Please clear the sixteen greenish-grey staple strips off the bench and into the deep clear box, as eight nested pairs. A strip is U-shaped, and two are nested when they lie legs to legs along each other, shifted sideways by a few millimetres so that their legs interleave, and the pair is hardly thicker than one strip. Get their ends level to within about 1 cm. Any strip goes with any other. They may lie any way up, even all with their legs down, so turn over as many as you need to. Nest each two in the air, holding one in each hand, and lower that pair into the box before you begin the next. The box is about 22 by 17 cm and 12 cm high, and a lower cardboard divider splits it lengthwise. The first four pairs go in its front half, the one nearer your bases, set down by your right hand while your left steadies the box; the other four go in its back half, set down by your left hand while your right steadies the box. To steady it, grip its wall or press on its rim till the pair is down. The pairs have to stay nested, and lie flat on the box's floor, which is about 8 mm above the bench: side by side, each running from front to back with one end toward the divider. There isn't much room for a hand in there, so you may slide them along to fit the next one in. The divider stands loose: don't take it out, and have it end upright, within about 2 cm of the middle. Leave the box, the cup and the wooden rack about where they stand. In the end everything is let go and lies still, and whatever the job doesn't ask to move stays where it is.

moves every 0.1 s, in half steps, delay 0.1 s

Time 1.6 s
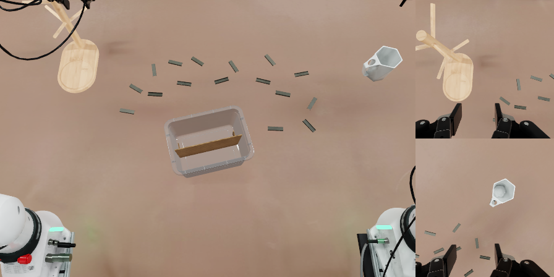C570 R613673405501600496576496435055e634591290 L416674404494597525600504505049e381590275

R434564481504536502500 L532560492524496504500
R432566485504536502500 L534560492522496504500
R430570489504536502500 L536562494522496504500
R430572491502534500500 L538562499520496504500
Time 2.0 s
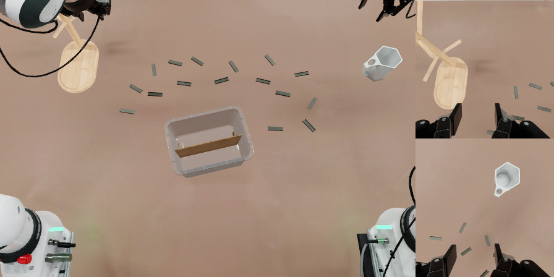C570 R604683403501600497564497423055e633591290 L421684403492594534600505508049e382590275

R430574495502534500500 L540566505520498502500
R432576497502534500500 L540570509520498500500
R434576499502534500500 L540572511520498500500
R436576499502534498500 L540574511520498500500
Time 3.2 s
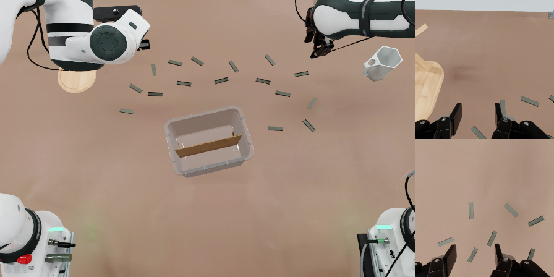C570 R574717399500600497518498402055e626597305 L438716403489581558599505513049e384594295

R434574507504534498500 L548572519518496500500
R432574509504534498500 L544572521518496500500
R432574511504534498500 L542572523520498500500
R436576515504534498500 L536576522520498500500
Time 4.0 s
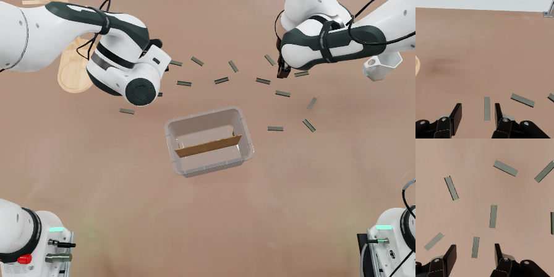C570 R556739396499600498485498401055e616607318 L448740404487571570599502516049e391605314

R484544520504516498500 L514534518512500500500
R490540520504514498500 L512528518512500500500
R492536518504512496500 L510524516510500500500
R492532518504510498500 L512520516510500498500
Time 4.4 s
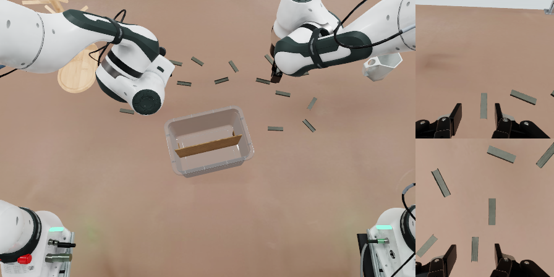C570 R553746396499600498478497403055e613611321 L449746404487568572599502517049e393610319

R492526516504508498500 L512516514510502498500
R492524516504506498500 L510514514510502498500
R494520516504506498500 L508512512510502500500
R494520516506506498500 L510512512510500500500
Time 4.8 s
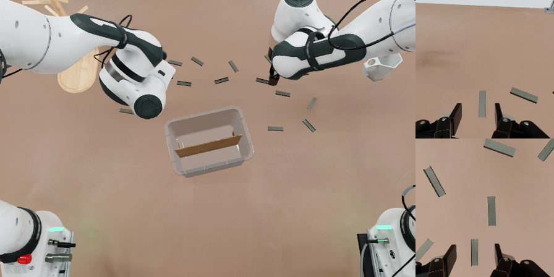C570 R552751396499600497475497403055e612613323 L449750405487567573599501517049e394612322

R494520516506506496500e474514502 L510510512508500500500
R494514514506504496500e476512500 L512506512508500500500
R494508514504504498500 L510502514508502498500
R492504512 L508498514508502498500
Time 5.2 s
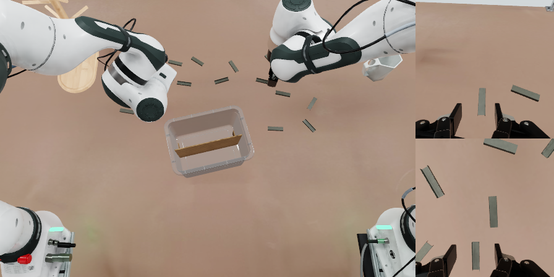C570 R552753397500600499473499404055e610614324 L449752405486567573599501517049e395614323

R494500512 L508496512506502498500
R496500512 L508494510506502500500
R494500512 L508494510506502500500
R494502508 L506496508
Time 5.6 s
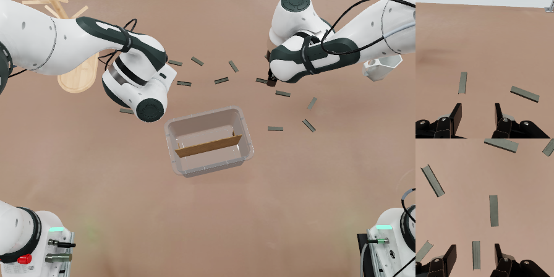C570 R552753397500600499473499404055e609615323 L449752405487566574599501517049e395614323

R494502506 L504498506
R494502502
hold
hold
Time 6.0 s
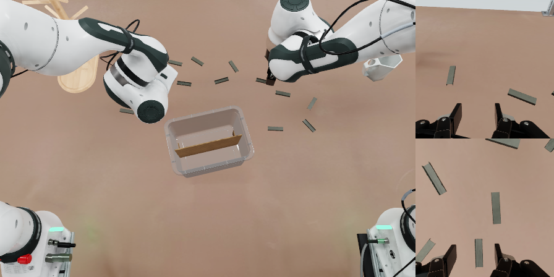C570 R551753398500600500472500404055e609615324 L450751406487564575599500516049e396614323

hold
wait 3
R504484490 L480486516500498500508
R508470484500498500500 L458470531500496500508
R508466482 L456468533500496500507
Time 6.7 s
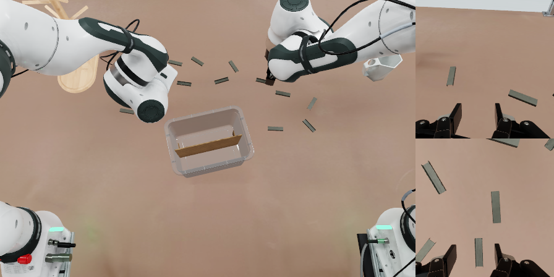C570 R551753399500600500471500404055e609615324 L449751407487564576599501517052e395614323

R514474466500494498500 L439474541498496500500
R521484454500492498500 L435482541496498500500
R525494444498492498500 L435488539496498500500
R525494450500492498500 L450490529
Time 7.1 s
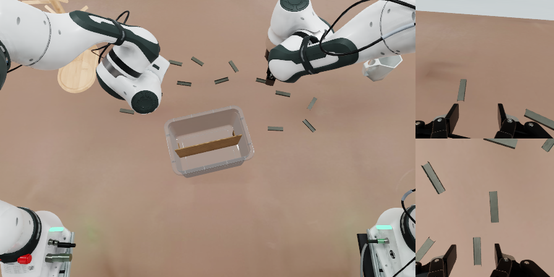C570 R551753397500600500472500404055e609614323 L441750414483563576598500521056e393614324

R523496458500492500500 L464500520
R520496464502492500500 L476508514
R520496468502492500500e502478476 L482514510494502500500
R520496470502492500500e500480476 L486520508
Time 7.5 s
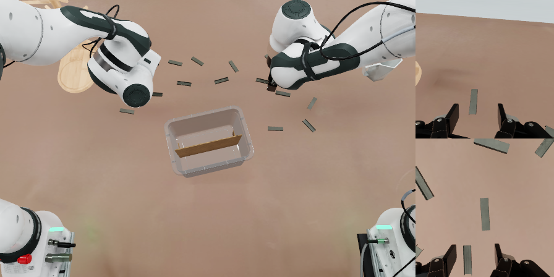C570 R552755393500600499473499404055e609614322 L435750418482562576597501523056e391615325

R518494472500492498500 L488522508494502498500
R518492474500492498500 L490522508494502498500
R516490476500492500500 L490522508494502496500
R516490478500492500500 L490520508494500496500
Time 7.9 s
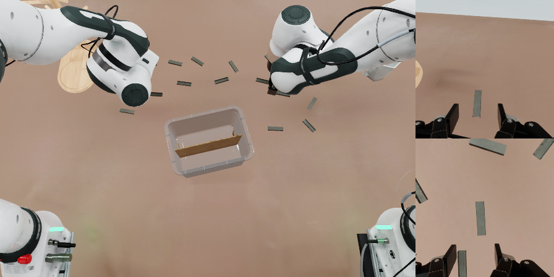C570 R553757391500600500473500404055e608614321 L433752420481562576597502523056e390616326

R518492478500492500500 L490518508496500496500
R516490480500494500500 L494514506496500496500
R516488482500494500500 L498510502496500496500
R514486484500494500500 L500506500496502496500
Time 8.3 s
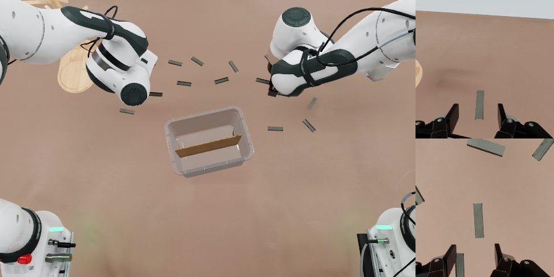C570 R553758391500600499474500404055e608614321 L432754421481563576597502523056e390617328

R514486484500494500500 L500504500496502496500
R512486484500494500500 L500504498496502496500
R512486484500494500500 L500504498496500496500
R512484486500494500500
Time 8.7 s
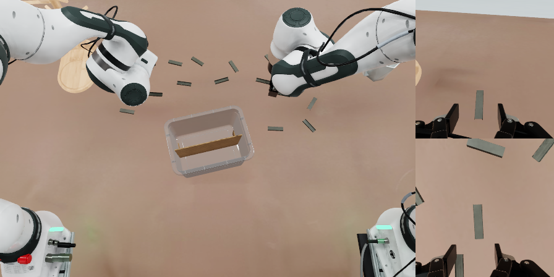C570 R554758390500600499474500403055e608613321 L432754421481563576597501523056e390617328

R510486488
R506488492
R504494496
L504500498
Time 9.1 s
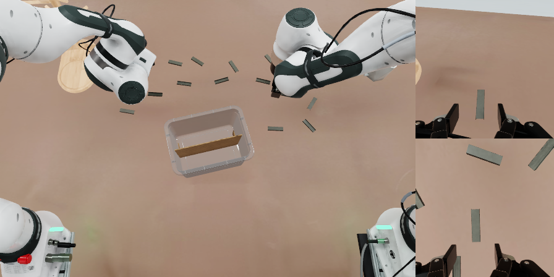C570 R555756388501600499476500403055e609612319 L431755421482564575597500523056e389617328

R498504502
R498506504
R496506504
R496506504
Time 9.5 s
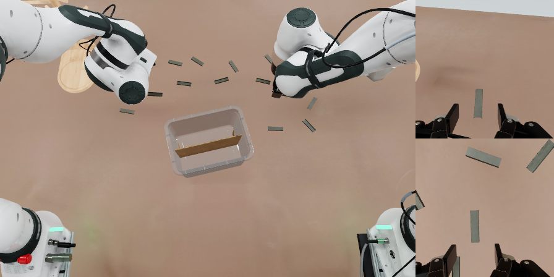C570 R555755388501600500477500403055e609611319 L432755421482564575597500523056e389617328

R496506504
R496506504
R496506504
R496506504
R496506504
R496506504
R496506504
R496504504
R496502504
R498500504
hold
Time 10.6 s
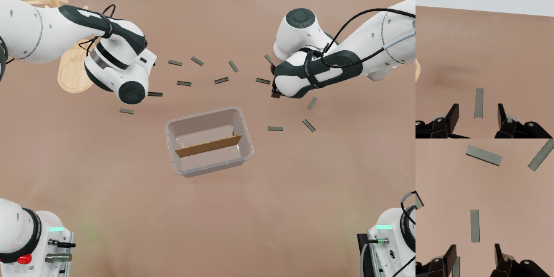C570 R555756388500600500477500403055e609612319 L432755421482564575597500523056e389618328

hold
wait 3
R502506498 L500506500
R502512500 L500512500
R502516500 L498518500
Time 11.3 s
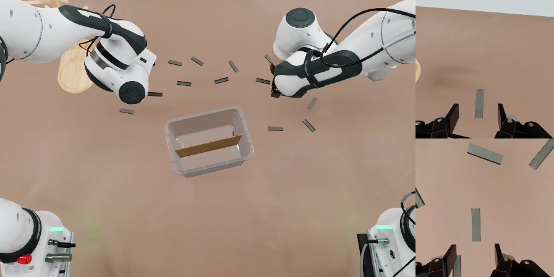C570 R555756389500600500477500403055e609612320 L431755421482564575597500523056e389618329

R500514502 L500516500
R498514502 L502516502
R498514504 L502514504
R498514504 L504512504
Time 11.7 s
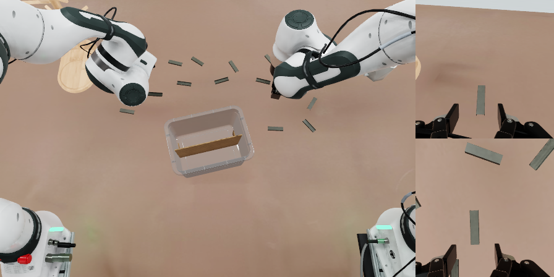C570 R555758388501600499476499403055e608613320 L431757420482564574597501523056e389619329

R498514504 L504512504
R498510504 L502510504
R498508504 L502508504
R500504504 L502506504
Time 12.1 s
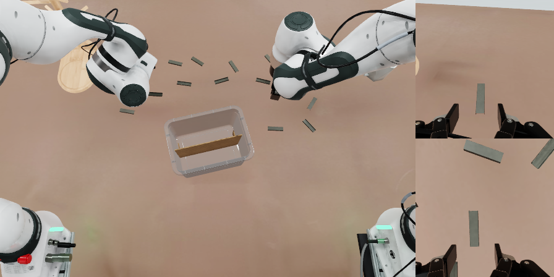C570 R555760388501600499476499403055e608614321 L431758420482565574597502523056e389620330

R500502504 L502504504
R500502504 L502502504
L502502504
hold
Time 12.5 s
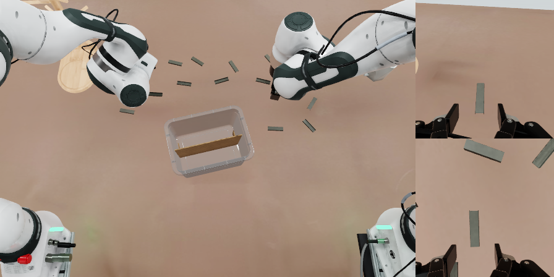C570 R555760389500600499476499403055e608614321 L431759421482564574597502522056e389620331

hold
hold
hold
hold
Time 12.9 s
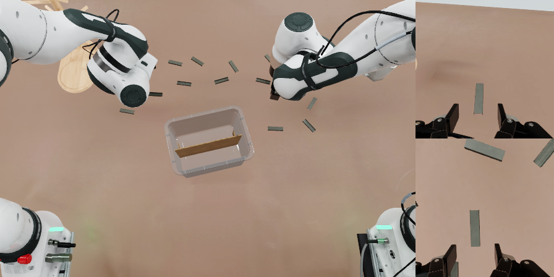C570 R555760389500600499476499403055e607614321 L431759421482564575597500523056e389620331

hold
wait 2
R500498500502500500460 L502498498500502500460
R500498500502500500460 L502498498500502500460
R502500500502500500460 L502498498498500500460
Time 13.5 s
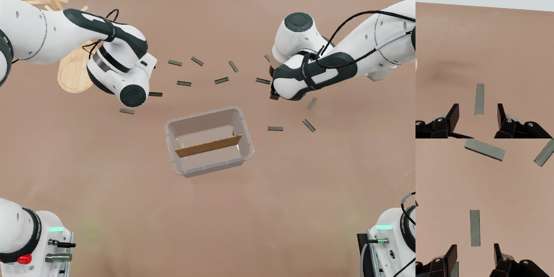C570 R555760389500600499476500403046e607614321 L431759421482564575597500523048e389621331

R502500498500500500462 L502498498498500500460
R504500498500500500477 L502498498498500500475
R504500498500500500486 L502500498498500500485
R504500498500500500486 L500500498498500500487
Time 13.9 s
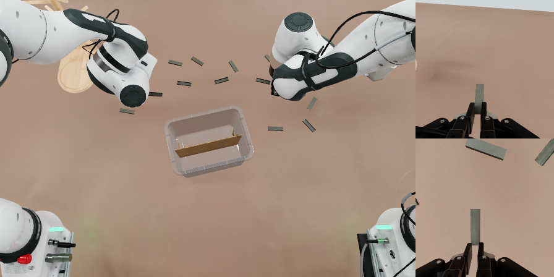C570 R555760389500600500477500403013e607614321 L431759421482564575597500523013e389621331

R502500498500500500486 L500500498498500500487
R502500498 L500500498498500500487
hold
hold
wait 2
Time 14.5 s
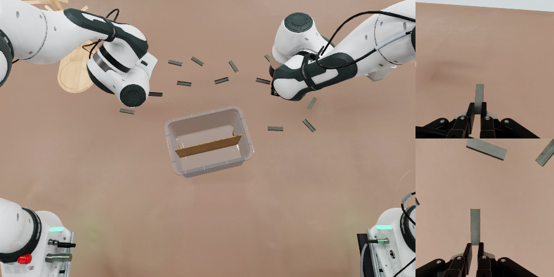C570 R555760389500600500477500403013e607614321 L432759421483564575597500522013e390620331

R502472494496490500490 L500466494502508504490
R502444492494480500490 L502432492504516508490
R502426486490464502490 L506406484508528512490
R500412482488454502490 L508388476512538518490
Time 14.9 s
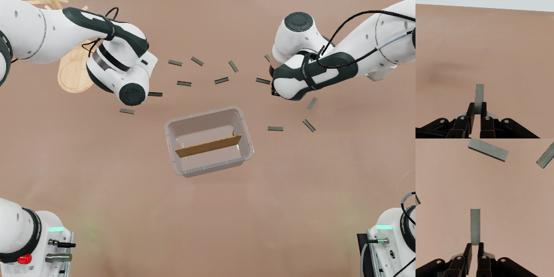C570 R555760389500600500479500402013e608614321 L433758421484564575598501521013e389620330

R498408476486448504490 L509384462516542520490
R496414470486446506490 L509390452516544522490
R493420462484444508490 L513396446518544524490
R491426454482444510490 L519402442520544524490
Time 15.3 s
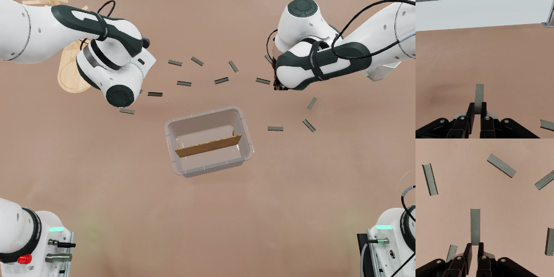C570 R555749387501600495506495400013e613609318 L436743419495560580600508501013e388610321

R491430448482446510490 L523404440522544524490
R491430446482446512490 L525406438524544524490
R491432442484446512490 L529410434524544526490
R491432440484446514490 L531412432526542526490
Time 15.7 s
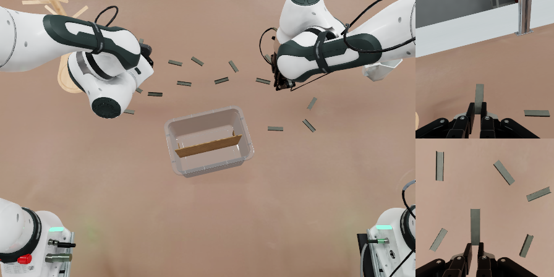C570 R554742382500599488532489406013e616606316 L441731412506553585596519482013e388602311

R493432438484446514490 L535418428528542526490
R493432436484446514490 L537422427530540526490
R495432436484446516490 L539430425532540526490
R493432436484446518490 L541436423536538526490
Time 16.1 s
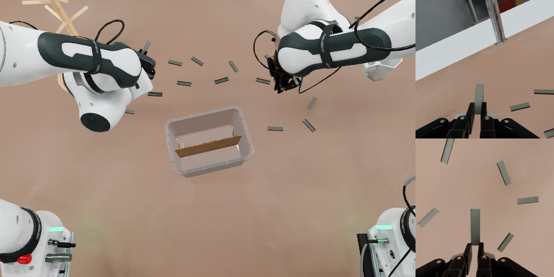C570 R554736376500598482556485419013e619603312 L448723403517546587588532466013e388597300

R493432436484446518490 L545446421538538527490
R493434436484446520490 L547452417538538525490
R491432436484446520490 L549458417538538525490
R491432436486446522490 L549460417540536525490
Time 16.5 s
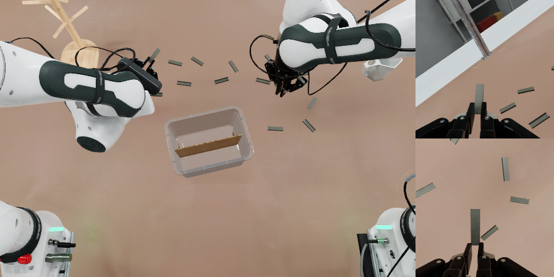C570 R553729369499597475576484437013e620600308 L455718392527538589577547456013e389594293

R491432436486448522490 L549460419540534525490
R491432436486448524490 L551460417542534523490
R491432436486448524490 L553458417542534523490
R491432436486448526490 L553458415542534523490
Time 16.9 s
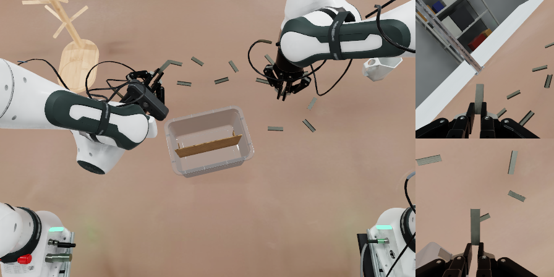C570 R552723363499595469591488460013e622598304 L463716381536528589563562454013e391594289

R491432436486448526490 L553458415544534523490
R489432436486448528490 L555460415544534521490
R489430436486448528490 L555462415544532521490
R489430438486448530490 L557466413544532521490
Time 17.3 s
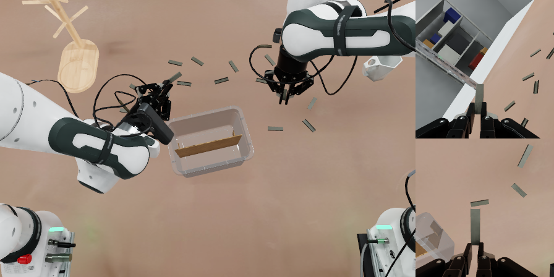C570 R552717356498593463599495484013e623596300 L471712370546517587549577459013e393594287

R487430438486448530490 L559470413544530519490
R487430438486450532490 L561476413544528519490
R485428438486450532490 L563482411544528519490
R483428438486450534490 L563486411544526519490
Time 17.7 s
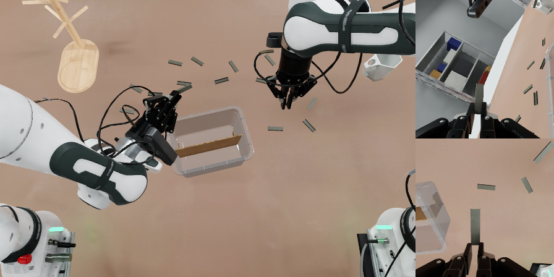C570 R552711349498590457599506509013e623595297 L478708358555505583535589471013e396594287

R483426440486450536490 L563486411544524517490
R481426440486450536490 L563486411544524515490
R481426442487452538490 L563486409544522515490
R481424442487452538490 L563486409544522515490
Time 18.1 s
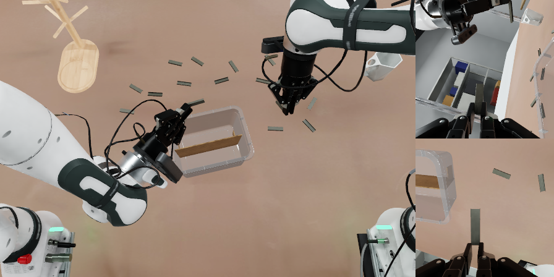C570 R551705342498587451593519531013e624593293 L486706347563495577523596488013e401597290

R479424442487452540490 L563486409546520513490e564536523
R481422440485452540490 L563484411546520511490e566536513
R479422440485452540490 L565482411546518511490
R479422442485454542490 L569482411548518511490
